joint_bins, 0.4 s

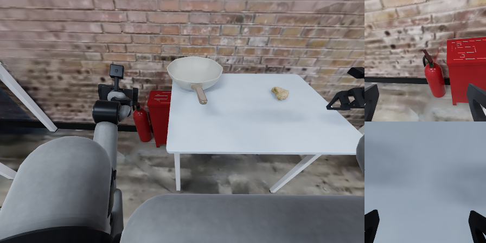R joints -11 68 19 -96 22 70 -53, 510 -547 110, 47 5 -88, 11 -99 0, 89. L joints 9 17 12 -139 4 59 -1, 581 310 124, 92 19 -35, 12 -97 -21, 89. Torso joints 507. Base. Camera 63 60 478, 70 0 -72, 1 -100 0

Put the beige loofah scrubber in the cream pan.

128 128 128 128 128 128 128 252 128 128 128 128 128 128 128 252 128 142 134 128
